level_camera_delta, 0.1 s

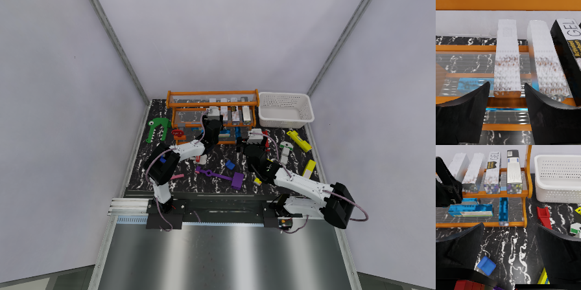R 144 740 444, -2 18 98, 100 -1 2, 84. L -35 790 611, -2 17 98, 100 0 2, 58. Camera 975, -1 87 49, 100 1 0

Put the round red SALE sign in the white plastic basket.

R488500503501493501460 L502490462501499499501
